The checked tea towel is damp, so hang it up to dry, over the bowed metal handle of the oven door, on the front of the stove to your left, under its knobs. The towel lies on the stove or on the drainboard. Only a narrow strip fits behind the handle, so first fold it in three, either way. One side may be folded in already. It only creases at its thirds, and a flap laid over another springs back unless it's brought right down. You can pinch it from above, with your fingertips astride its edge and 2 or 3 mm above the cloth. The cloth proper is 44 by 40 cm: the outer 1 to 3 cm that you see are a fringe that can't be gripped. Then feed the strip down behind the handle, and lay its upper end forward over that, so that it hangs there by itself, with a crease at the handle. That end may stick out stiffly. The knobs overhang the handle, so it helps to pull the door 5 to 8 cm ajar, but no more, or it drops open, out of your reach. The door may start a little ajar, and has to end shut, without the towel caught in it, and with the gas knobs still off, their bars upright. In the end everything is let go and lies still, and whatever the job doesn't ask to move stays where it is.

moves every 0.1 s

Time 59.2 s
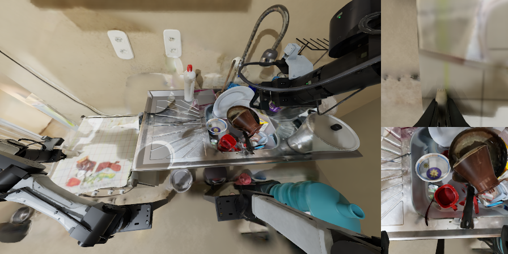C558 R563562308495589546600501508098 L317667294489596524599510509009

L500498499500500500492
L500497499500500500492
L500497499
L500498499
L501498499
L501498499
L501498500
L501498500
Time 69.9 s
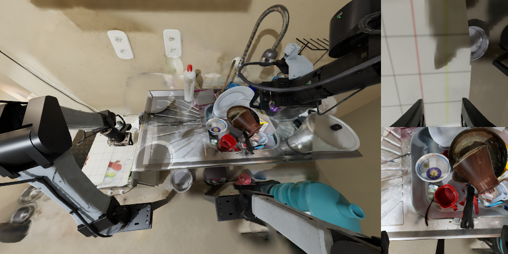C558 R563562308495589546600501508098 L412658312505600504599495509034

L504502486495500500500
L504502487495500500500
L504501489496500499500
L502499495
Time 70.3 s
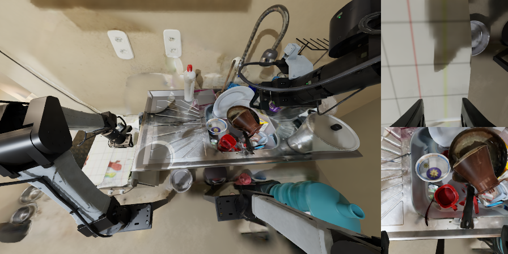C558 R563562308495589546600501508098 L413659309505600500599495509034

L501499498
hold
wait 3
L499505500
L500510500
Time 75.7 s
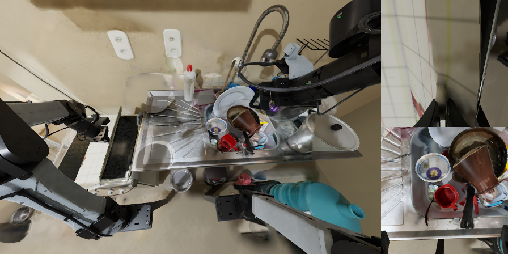C558 R563562308495589546600501508098 L391637308502600501599498513009

L467476490498504500492
L468488490498505499492
L467498491497505498492
L470501492497504498492
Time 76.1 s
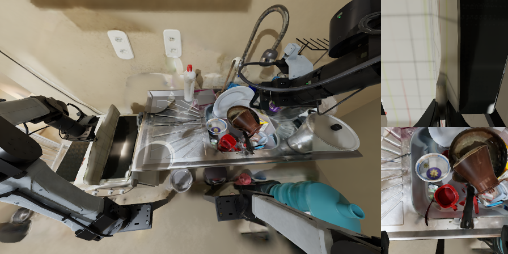C558 R563562308495589546600501508098 L380633307501600501599499512009

L466505492498504499492
L466507492498504499492
L470508492498504499492
L469515492499503499492
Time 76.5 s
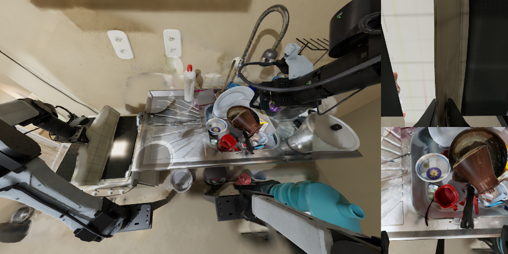C558 R563562308495589546600501508098 L368636305500600500599500512009

L469522493499503499492
L474523494498503498492
L476531494498503498492
L478535495499503498492
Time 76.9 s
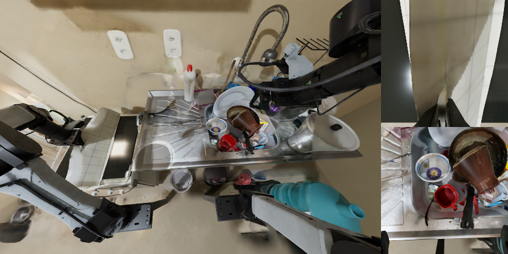C558 R563562308495589546600501508098 L358642304499600499599501512009

L483533496499503498492
L485537496500503498492
L488535497500503498492
L489533498500503498492
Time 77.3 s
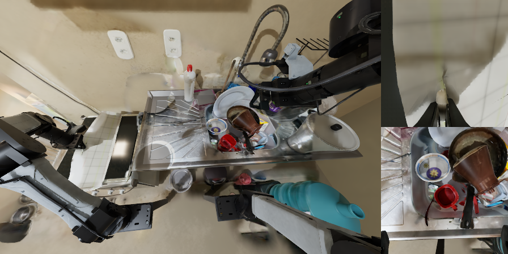C558 R563562308495589546600501508098 L353652303499600499599501512009

L493526498500503498492
L496524499500503499492
L498523499500503499492
L498525499500503499492
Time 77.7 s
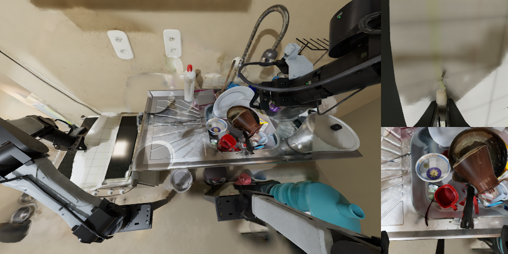C558 R563562308495589546600501508098 L351656303499600499599501511009

L499526498
L500525498500502498492
L501521499499502498492
L501518498499502498492
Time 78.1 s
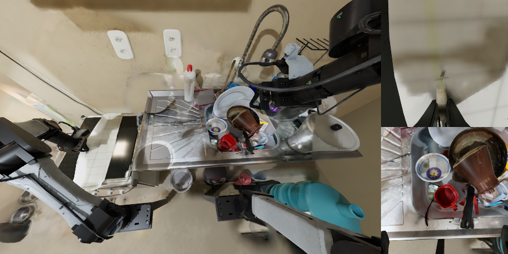C558 R563562308495589546600501508098 L350662303498600499599502511009

L501515498
L500513499
L500512499
L500511499
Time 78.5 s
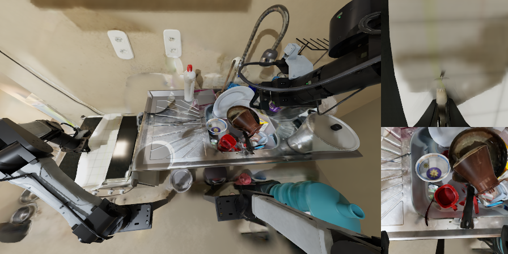C558 R563562308495589546600501508098 L350664302499600499599501511009

L500509499
L500508499
L500508499
L500508499
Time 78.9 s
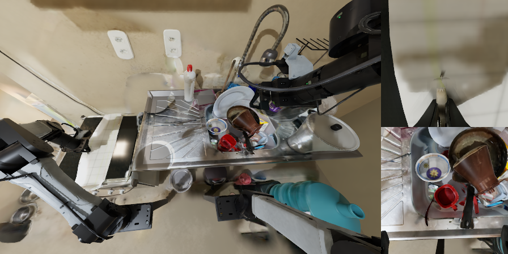C558 R563562308495589546600501508098 L350665303499600499599501510009

L500506499
L500505498
L500504498
L501502498
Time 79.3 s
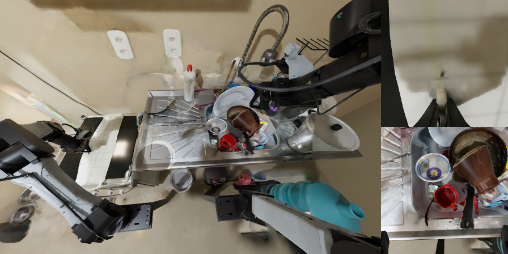C558 R563562308495589546600501508098 L350666303500600499600500510009

L501502498
L501501498
L501501498
L501501498
L501501498
L501501498
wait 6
L501500499500500500520
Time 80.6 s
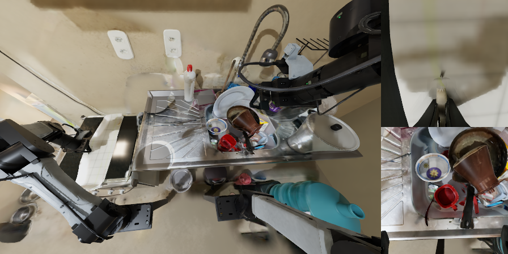C558 R563562308495589546600501508098 L350666303500600499600500509010

L501500499500500500520
L500499499500500500516
L501498500
L502498501
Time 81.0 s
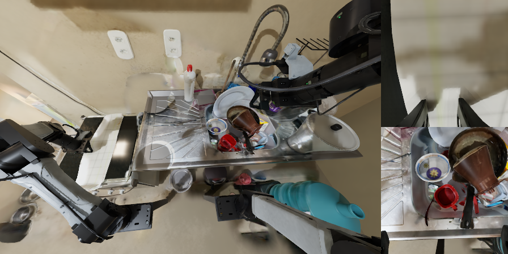C558 R563562308495589546600501508098 L350666302499600499600501508027

L502498501
L502492500
L502486500
L502476500
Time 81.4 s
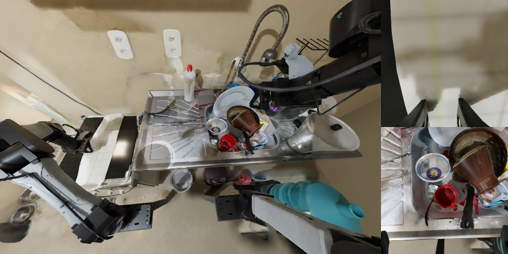C558 R563562308495589546600501508098 L350666302499600498600501508027

L502466500
L503455497500498499517
L502444495501497499517
L500441488504489500510
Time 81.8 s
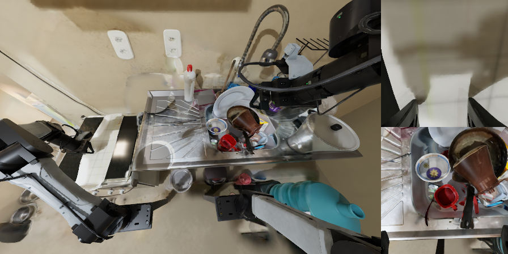C558 R563562308495589546600501508098 L353664300503600495600498508044

L500443482506481499500
L504454474506475498500
L506463472507471497500
L508469472508470497500
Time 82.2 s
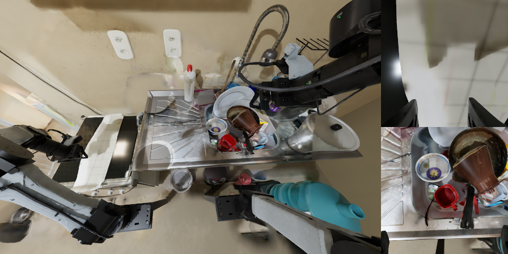C558 R563562308495589546600501508098 L356656287509599496595492530045

L504469476509470498500
L498468481510470501500
L494468483511470503500
L495469483511470503500
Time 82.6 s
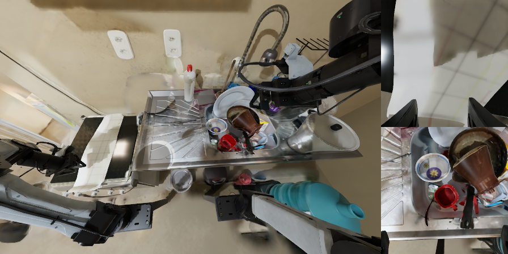C558 R563562308495589546600501508098 L361654274517599500582486555045

L495470482510470503500
L494473480510470503500
L493476479510470503500
L493484476513471503500
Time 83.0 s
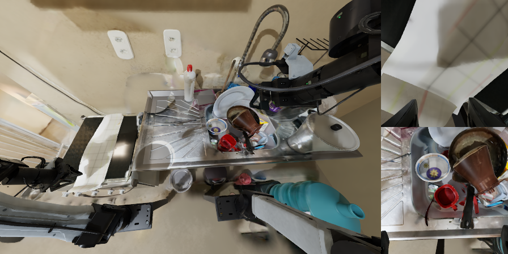C558 R563562308495589546600501508098 L365653262520598508563481576045

L491491475516472503500
L490499473518473503500
L487503473519475504500
L485504473519476505500
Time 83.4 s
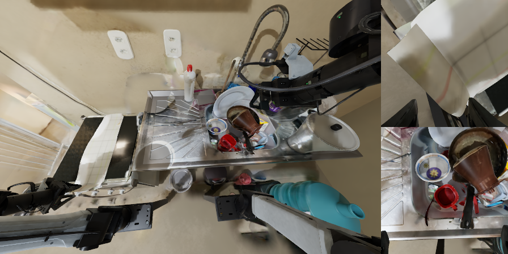C558 R563562308495589546600501508098 L369657248520595525537469587045

L484507473519477505500
L486512473519477504500
L489518472519478502500
L492527477521481502500
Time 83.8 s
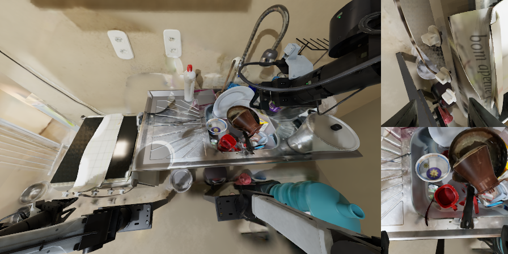C558 R563562308495589546600501508098 L369664235513589543512456589045

L490531482523484504500
L487538490526488506500
L482542494527490508500
L475544495527490511500
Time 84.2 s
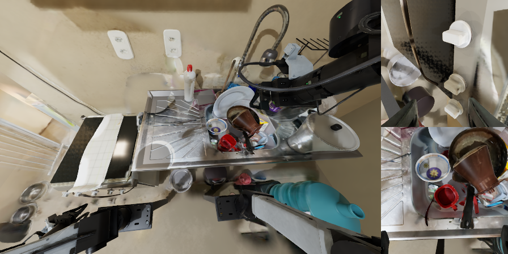C558 R563562308495589546600501508098 L373682230509577564494437577045

L474543495527489512500
L476544498523491512500
L478546500519493511500
L481540504513496509500
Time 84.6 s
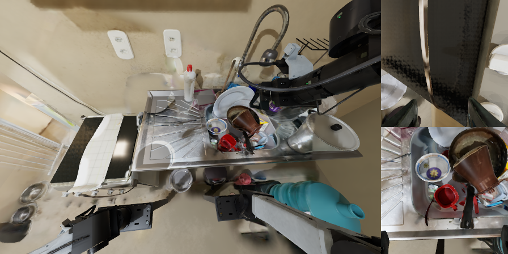C558 R563562308495589546600501508098 L371702228499564577492423563045

L483534506509498507500
L484519504506498506500
L483510503505499505500
L484500502504499505500
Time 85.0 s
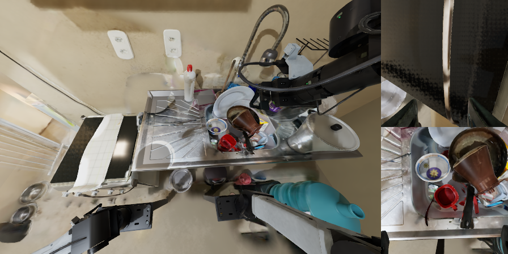C558 R563562308495589546600501508098 L371712229498561579493421561045

L484495502504499505500
L487491503504499504500
L487491503504499504500
L487491503504499504500
L487492502504499504500
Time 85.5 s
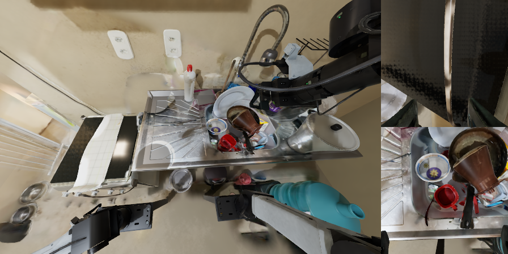C558 R563562308495589546600501508098 L370713229497561579493421560045

L489492501503499503500
L492494501
L498495502
L500496502
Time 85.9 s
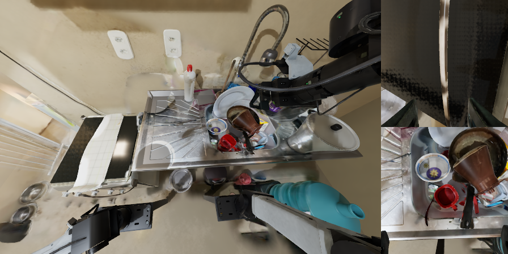C558 R563562308495589546600501508098 L367712229493559581495419558045

L500497501
L501498501
hold
hold
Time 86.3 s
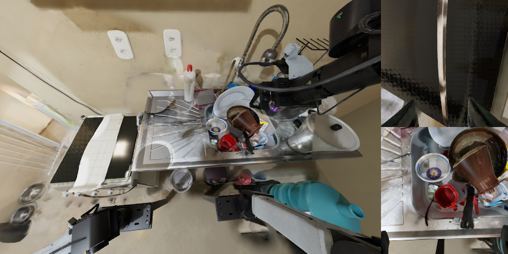C558 R563562308495589546600501508098 L367711229494558581495419558045

hold
hold
hold
L499499499
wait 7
L498505506
L498510513
L497518524
L496526531
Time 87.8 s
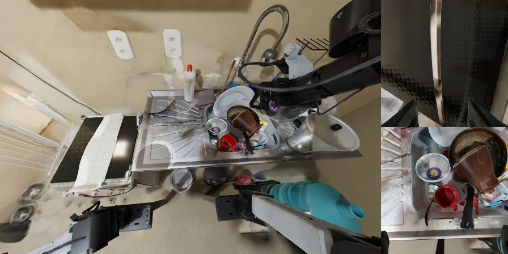C558 R563562308495589546600501508098 L367712234497559581496419559045

L496530533
L499534532501496501500
L503531525502495500500
L503526518502495500500
